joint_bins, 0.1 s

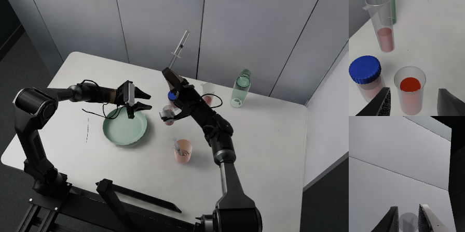R joints 20 72 -51 -53 -48 -63, 302 -58 469, 52 82 25, -48 4 88, 17. L joints -12 107 -54 81 -48 -48, 376 55 174, 36 -82 -45, -91 -41 1, 37. Camera -209 -231 1119, 50 15 -85, 29 -96 0

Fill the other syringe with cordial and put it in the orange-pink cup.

131 122 140 140 135 144 0 128 128 128 128 128 128 105
